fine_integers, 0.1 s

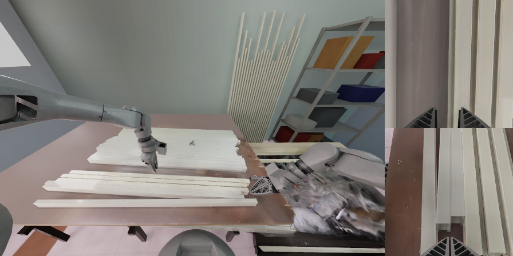R 340 -285 74, 2 55 -84, 100 -5 -1, 0. L 471 256 85, 0 0 -100, -100 4 0, 21. Base. Camera 52 26 652, 84 0 -54, 0 -100 0
33953,-28456,7439,-19415,-18455,-5748,0,47062,25560,8457,21750,-22661,6,2132,0,0,0

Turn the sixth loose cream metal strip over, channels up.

33881,-27829,6296,-19428,-18417,-5725,0,47061,25564,8450,21734,-22685,-2,2400,0,0,2
